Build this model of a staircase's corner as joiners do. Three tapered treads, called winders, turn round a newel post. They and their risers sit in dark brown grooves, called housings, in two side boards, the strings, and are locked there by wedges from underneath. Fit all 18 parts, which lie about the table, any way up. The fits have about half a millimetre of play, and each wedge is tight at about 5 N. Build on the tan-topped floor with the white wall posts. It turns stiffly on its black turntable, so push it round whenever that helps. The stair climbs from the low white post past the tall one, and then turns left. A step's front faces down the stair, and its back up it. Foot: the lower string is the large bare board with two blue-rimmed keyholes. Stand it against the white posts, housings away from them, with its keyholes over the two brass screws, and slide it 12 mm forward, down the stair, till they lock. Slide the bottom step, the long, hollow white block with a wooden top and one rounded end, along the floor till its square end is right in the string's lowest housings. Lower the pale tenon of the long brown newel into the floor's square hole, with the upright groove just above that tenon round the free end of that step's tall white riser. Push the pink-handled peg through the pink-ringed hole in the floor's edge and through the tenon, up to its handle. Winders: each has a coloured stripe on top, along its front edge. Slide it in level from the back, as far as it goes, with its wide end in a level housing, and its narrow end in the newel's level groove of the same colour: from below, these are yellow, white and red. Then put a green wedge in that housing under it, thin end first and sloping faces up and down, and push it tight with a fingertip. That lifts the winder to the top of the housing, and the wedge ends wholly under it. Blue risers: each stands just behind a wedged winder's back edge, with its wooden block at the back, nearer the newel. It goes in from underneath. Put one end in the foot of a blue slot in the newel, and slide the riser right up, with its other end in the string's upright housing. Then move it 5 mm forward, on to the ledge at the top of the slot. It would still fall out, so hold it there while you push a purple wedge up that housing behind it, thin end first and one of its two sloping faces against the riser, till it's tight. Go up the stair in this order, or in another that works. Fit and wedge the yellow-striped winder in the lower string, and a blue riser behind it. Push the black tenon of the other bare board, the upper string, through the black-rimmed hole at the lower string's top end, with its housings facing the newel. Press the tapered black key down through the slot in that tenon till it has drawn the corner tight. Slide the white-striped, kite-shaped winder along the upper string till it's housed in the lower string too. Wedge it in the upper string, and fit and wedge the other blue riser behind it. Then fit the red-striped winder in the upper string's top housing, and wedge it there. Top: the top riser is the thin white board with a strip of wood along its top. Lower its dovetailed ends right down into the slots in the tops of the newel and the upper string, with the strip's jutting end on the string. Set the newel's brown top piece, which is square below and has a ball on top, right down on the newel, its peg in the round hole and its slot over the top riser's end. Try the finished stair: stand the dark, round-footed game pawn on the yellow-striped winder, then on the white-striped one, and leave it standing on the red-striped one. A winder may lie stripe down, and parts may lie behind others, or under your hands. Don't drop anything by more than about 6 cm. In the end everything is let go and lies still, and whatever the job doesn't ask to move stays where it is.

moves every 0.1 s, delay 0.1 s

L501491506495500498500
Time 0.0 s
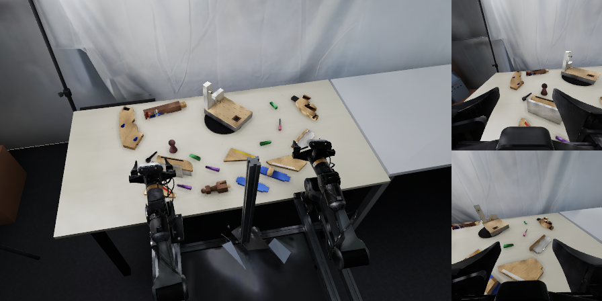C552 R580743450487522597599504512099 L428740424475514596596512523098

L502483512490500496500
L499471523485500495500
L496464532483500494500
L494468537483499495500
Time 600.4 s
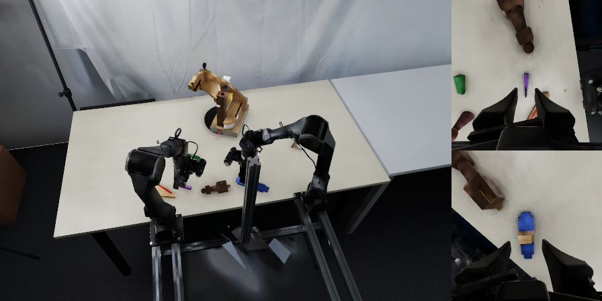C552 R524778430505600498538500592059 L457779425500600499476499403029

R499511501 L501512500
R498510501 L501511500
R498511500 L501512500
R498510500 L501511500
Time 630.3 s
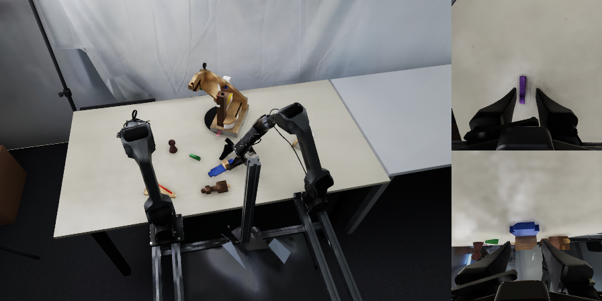C552 R498785452433561458553500415059 L396785477481592533594527479034

L493494509506504485500
L493497506505504482500
L494501506505505481500
L495504507505505481500
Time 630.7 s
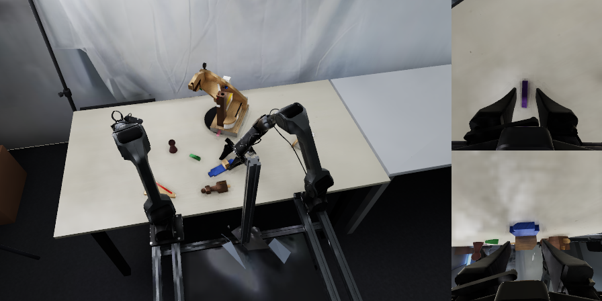C552 R498785452433561458553500415059 L394782479500592540597510476034

L497507507503503487500
L498509506502502493500
L498510505501500497500
L497510505
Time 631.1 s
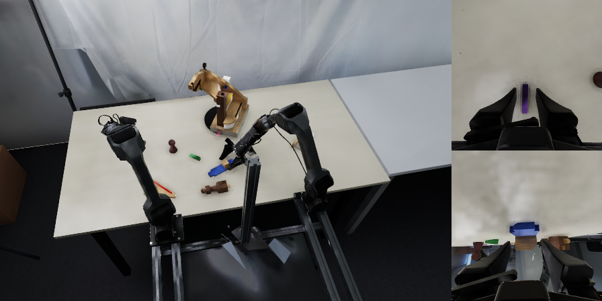C552 R498785452433561458553500415059 L394784481512590542597500474034

L496507504
L495504504
L495502503
L495502503
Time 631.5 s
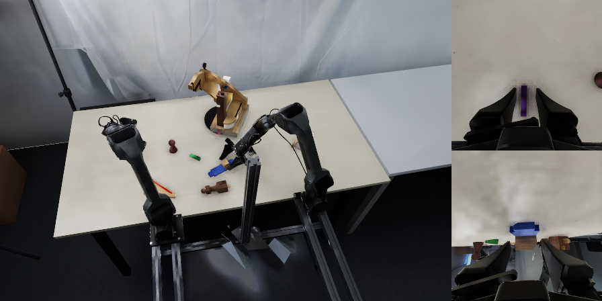C552 R498785452433561458553500415059 L394786481513590542597499474034

L495502503
L495502503
L495502503
L495502503
L495503502
L496502502
L496502501
L496502501
L497502501
L497502501
L497502501
L497502501
L497502501
L497502501
